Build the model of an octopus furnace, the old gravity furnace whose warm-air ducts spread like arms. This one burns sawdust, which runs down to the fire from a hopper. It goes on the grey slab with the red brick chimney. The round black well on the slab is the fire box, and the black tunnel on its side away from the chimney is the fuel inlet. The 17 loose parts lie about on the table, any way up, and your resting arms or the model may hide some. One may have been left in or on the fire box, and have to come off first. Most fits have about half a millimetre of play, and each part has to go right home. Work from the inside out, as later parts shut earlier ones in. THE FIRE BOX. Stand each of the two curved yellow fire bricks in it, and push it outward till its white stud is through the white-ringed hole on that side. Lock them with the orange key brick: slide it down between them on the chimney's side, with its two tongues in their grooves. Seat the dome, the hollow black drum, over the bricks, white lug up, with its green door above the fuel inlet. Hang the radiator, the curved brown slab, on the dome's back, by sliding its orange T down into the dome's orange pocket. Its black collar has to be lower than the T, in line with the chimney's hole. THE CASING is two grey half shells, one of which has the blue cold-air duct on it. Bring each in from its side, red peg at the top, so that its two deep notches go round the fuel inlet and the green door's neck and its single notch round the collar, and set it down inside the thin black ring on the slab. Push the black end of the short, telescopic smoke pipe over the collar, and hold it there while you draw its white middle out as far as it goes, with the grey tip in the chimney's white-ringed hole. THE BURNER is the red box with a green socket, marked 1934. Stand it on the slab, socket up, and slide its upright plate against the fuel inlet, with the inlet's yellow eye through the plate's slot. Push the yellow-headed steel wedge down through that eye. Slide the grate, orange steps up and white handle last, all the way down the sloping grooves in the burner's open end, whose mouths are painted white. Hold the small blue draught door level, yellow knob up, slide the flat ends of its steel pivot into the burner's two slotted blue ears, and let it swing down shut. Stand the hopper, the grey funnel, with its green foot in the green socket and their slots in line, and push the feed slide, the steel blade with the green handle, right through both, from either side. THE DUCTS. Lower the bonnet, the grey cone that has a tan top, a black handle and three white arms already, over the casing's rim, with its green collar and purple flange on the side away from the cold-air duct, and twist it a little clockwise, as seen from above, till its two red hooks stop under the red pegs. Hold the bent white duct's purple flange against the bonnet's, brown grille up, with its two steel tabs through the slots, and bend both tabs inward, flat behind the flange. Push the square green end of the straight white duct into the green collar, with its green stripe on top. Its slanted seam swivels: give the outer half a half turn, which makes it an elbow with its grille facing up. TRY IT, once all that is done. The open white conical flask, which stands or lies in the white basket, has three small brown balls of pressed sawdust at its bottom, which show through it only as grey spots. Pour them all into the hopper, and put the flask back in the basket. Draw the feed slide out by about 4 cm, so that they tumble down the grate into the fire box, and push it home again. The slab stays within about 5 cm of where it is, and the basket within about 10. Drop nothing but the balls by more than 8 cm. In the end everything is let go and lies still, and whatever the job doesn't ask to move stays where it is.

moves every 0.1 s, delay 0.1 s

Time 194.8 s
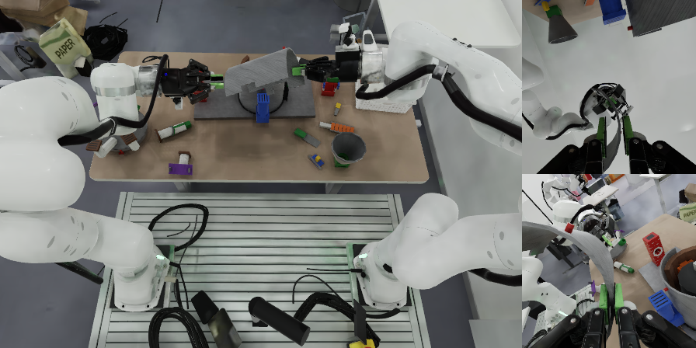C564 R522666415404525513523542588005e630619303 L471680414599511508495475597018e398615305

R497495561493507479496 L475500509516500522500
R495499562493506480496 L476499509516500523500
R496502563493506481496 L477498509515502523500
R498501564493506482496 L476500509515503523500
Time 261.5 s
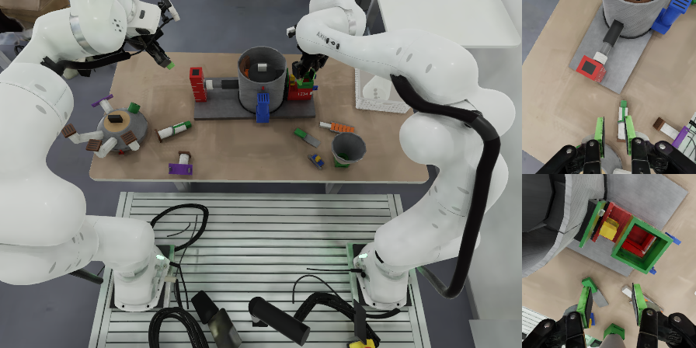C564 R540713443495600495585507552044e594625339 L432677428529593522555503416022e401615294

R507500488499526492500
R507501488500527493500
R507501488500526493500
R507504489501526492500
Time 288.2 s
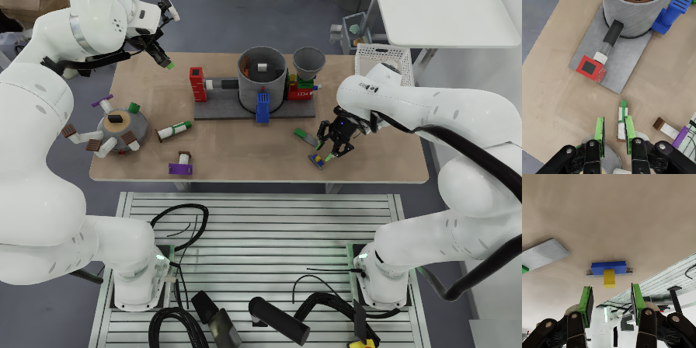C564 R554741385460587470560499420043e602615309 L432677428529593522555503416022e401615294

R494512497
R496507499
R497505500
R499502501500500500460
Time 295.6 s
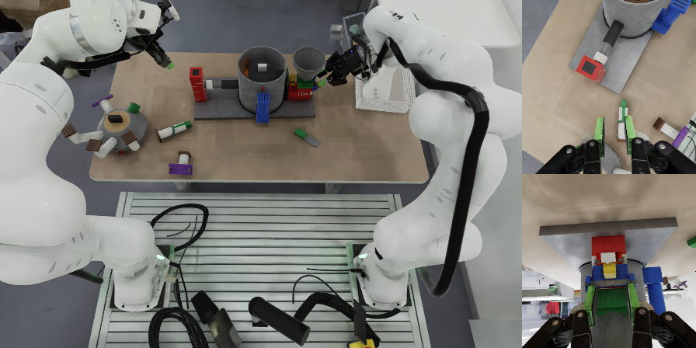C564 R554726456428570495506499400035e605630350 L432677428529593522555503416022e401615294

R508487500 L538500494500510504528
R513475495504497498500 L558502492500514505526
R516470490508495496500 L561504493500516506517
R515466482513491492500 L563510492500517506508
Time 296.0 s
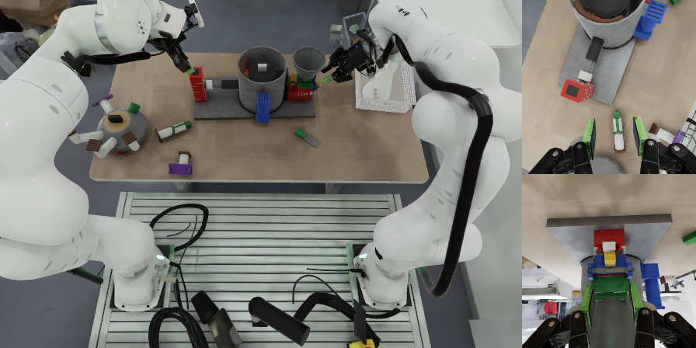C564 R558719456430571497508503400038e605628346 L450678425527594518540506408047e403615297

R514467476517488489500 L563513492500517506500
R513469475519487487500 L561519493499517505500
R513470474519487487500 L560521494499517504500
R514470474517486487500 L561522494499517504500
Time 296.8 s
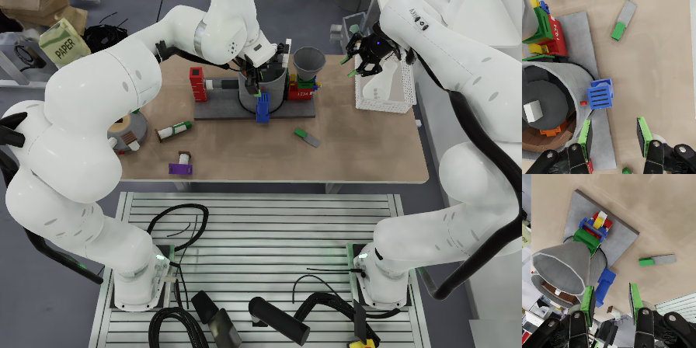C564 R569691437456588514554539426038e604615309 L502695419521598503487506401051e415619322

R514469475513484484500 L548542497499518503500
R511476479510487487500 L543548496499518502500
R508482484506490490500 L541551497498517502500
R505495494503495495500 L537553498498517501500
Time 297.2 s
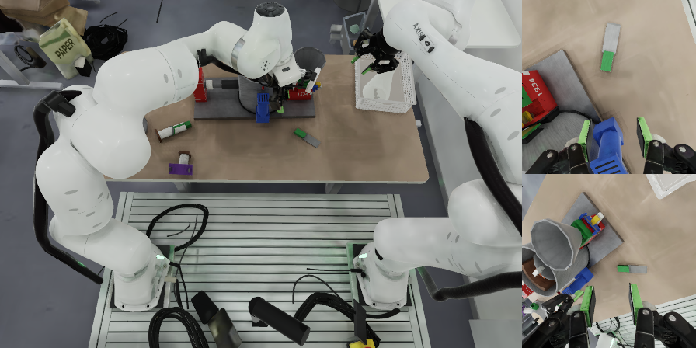C564 R574679428469593522575538446038e604615294 L521715416517598495461503408051e425628337

R502499499 L538552498499517501500
L526543498500510500500
L515533498500504501500
L502513500
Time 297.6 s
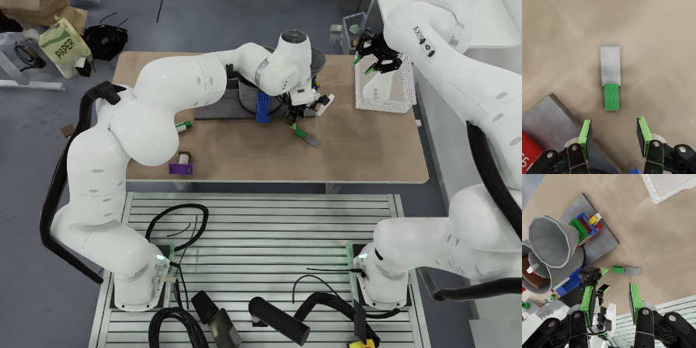C564 R575678427471593523578536449038e604615292 L535737415515598490444500417051e434639348

L500503501
L500498501
hold
hold
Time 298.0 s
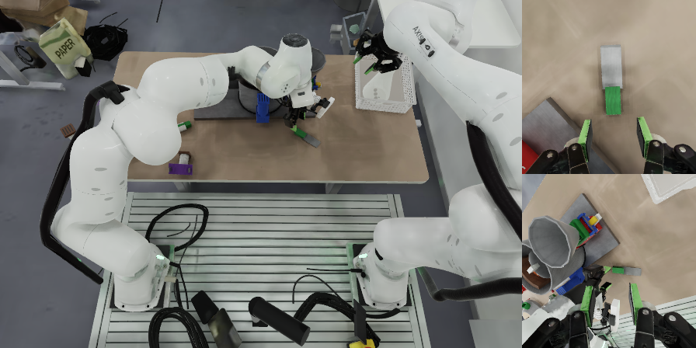C564 R575678427471593523578537449038e604615292 L535737415515598490444500417051e435640349

hold
L500508499
L502517499
L504523499
L505522499
L503515499
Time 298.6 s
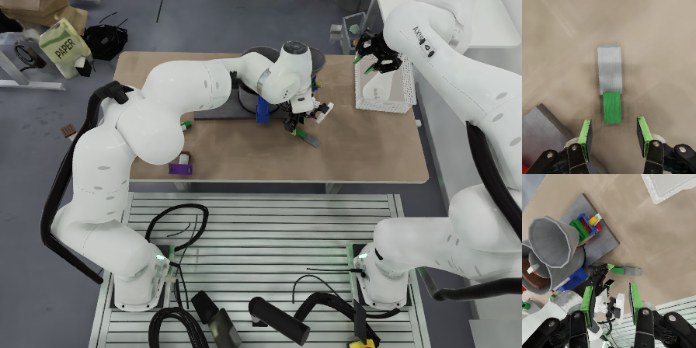C564 R575678427471593523578537449038e604615292 L535744414514598490443500418051e436642350

L503511499
L502507501
L502505501
L501502501500500499460
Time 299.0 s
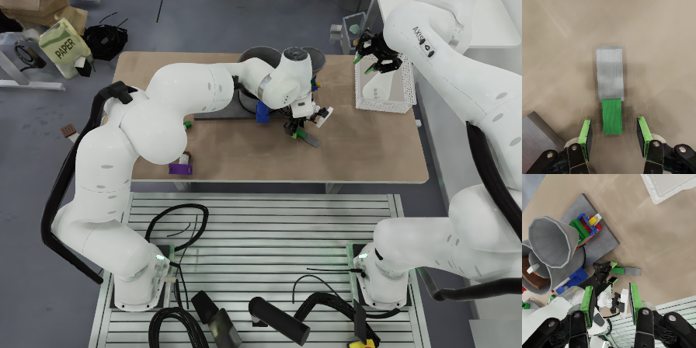C564 R575678427471593523578537449038e604615292 L536748414514598490443500418051e437643351

L501501501500500499460
L501501500500500500460
L501500500500500500462
L501500500500500500472
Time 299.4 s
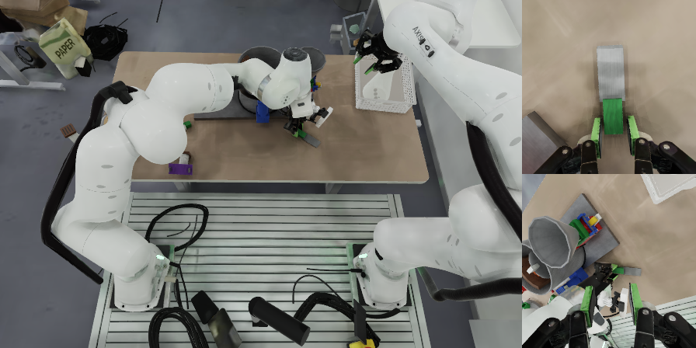C564 R575678427471593523578537449038e604615292 L536748414514598490443500418025e437644351

L500501501500500500478
L501501500500500500478
L501500500500500500478
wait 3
L500494500
L500488500
L500484500500493501490
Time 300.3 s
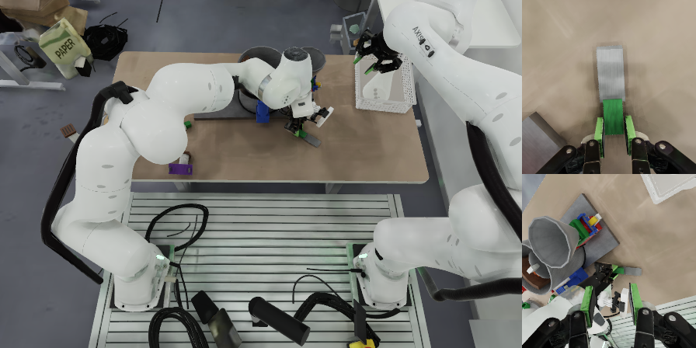C564 R575678427471593523578537449038e604615292 L537747414515598490443500418022e437643351

L500484500500486502490
L502488499501484502490
L502491500501484503490
L501492501501483503490
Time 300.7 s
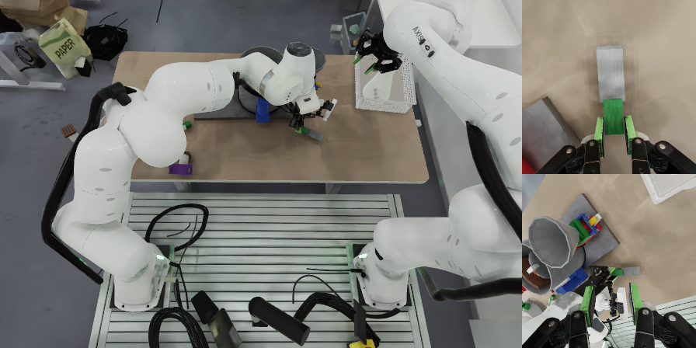C564 R575678427471593523578537449038e604615292 L537742414514599493460499408022e437642349

L500492502501482502490
L501491501501480502490
L501492501501480502490
L502492501502479502490
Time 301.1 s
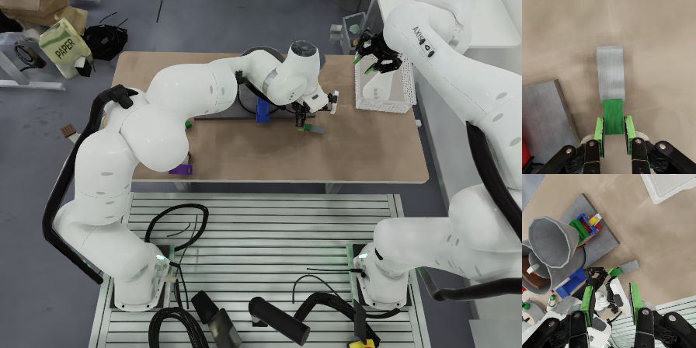C564 R575678427471593523578537449038e604615292 L538739415512599498488499401022e439641346

L501492502502478502490
L501491502502477502490
L501491501502476501490
L502491502503475501490
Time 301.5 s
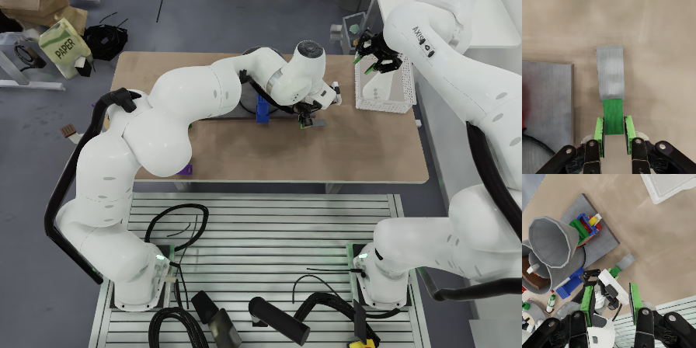C564 R575678427471593523578537449038e604615292 L539736416509600503521501402022e441640344

L502491501503474500490
L502491502503473500490
L501491502503473499490
L502490502503473499490
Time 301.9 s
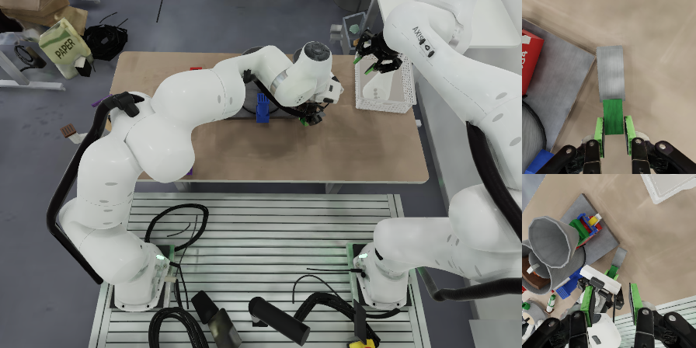C564 R575678427471593523578537449038e604615292 L540733416506599510558504418022e443639341

L502490502503473499490
L502490503504474499490
L502491503504475498490
L502492502504476497490
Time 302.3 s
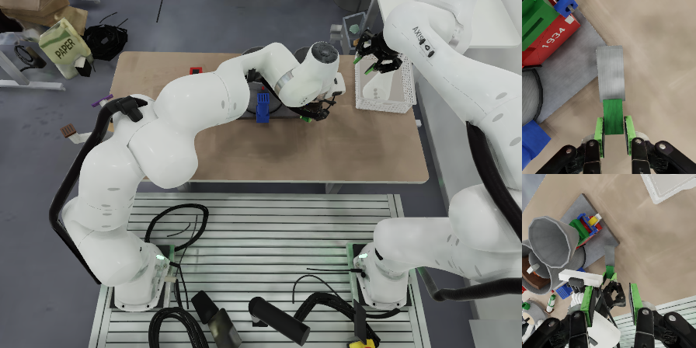C564 R575678427471593523578537449038e604615292 L542729417503599517585506447022e445639338

L501492503504476497490
L501491504504477497490
L502492504503478497490
L501493507503479496490
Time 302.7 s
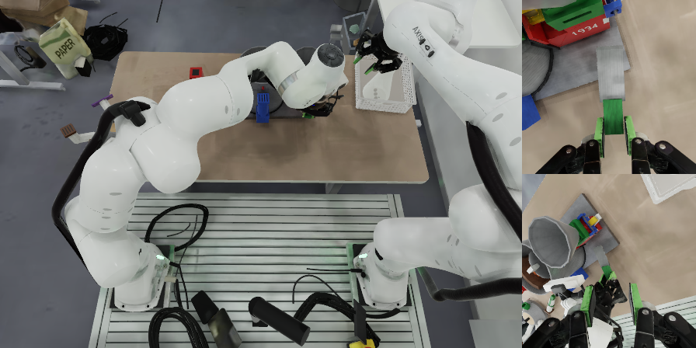C564 R575678427471593523578537449038e604615292 L543726418501597522598504480022e447639335

L502493510504480496490
L501496513503488498490
L501498515501496500490
L499500511
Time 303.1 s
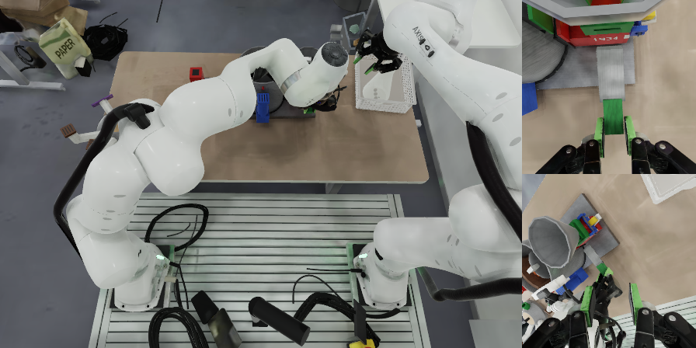C564 R575678427471593523578537449038e604615292 L543724422499596527600500503022e448640335

L500499504
L500498498
L500498498
L498498500
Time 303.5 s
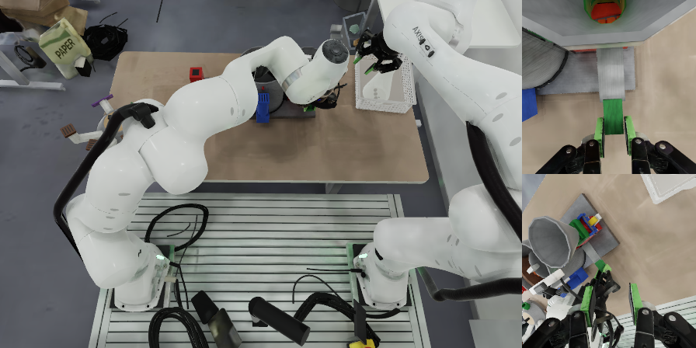C564 R575678427471593523578537449038e604615292 L543725424499596527600501503022e449641336

L499498500
hold
hold
hold
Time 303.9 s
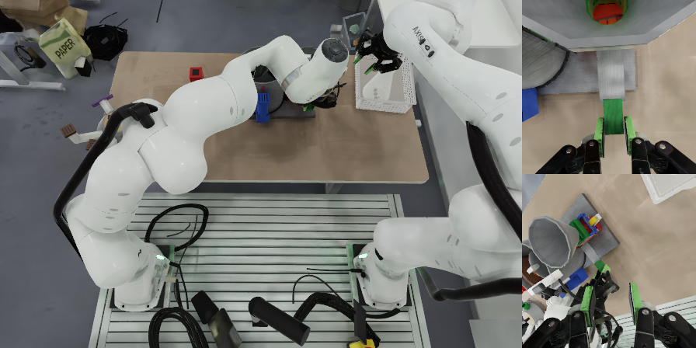C564 R575678427471593523578537449038e604615292 L543724424499596526600501503022e449641336

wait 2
L500500501
L500500503501500499490
L500500506
L500500507
L500500508
L501501508
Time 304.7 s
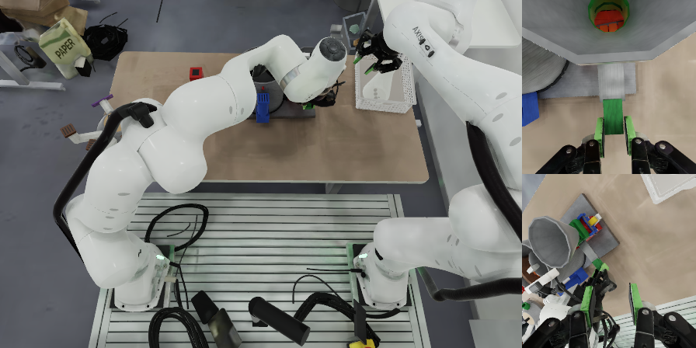C564 R575678427471593523578537449038e604615292 L543724426500596527600500503022e449641337

L501501509
L501500508
L501500508
L501500508
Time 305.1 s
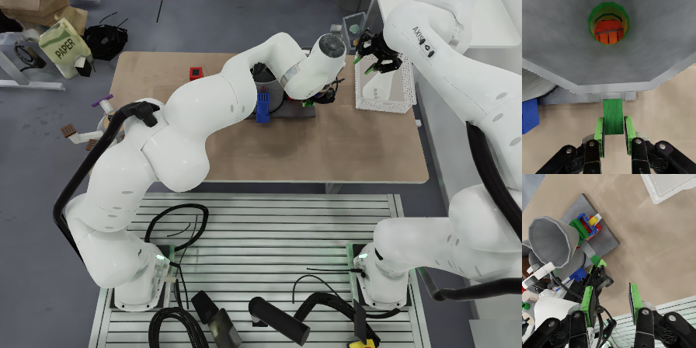C564 R575678427471593523578537449038e604615292 L543724429500596527600499503022e450643338

L500500509
L500500508
L501501508
L501501507
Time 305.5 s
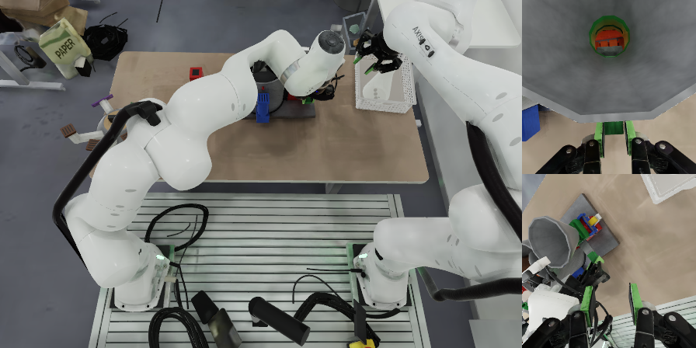C564 R575678427471593523578537449038e604615292 L543724432500596527600499503022e450645340

L501501507
L500500507
L500500508
L500500508
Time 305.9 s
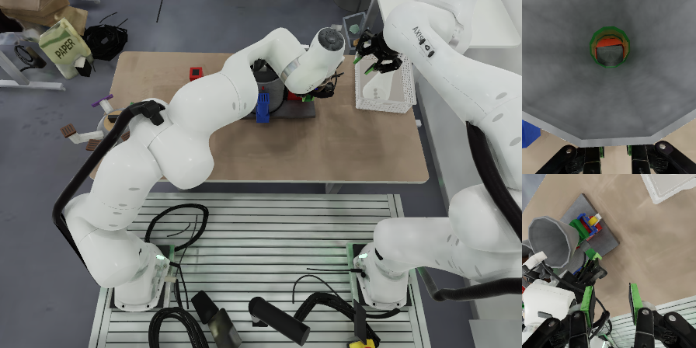C564 R575678427471593523578537449038e604615292 L542724434500596527600499503022e451647341

L501501508
L501501508
L501500509
L500500509
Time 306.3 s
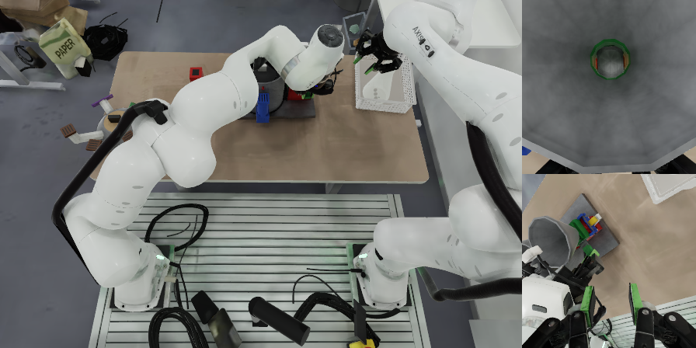C564 R575678427471593523578537449038e604615292 L542724437500596527600500503022e452649343

L500500508
L500501508
L500501508
L500501507
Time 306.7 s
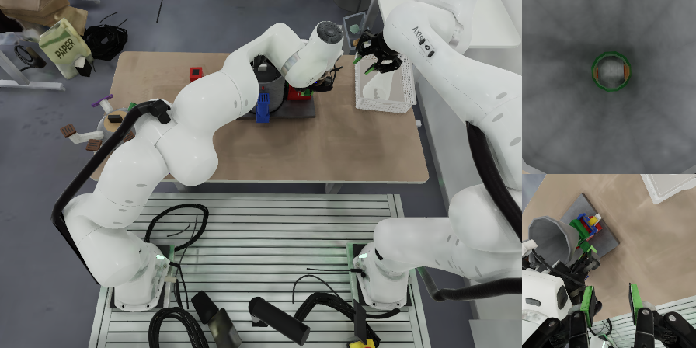C564 R575678427471593523578537449038e604615292 L542724440500596527600500503022e452651344

L500500504
L500500504
L500500504
L500500504
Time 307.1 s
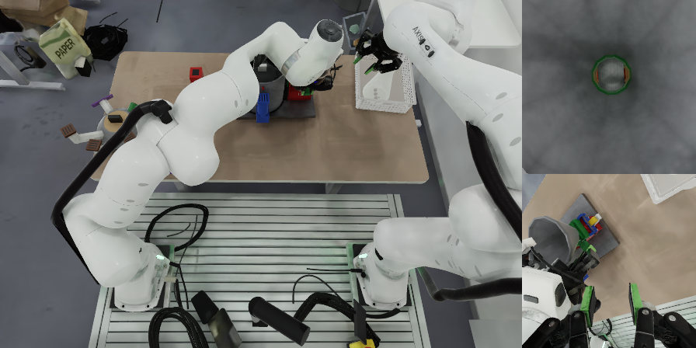C564 R575678427471593523578537449038e604615292 L542724441499596527600500503022e453652345

L500500504
L500500504
L500500504
L500500504
L500500502
L500500501
L500500501500500500524
L500500501500500500524
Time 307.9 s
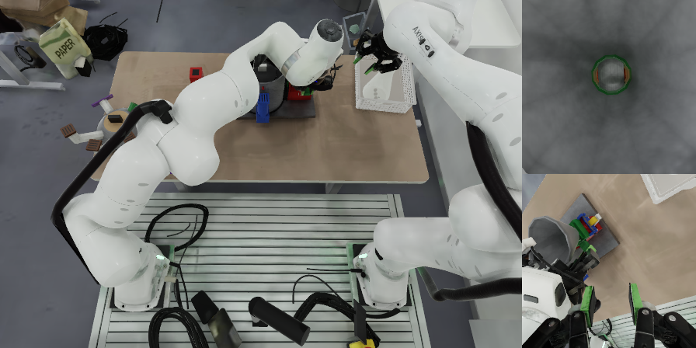C564 R575678427471593523578537449038e604615292 L542724441499596526600500503022e453652345

L500500501500500500524
L500500499500500500516
L500494491500500500507
L500487483
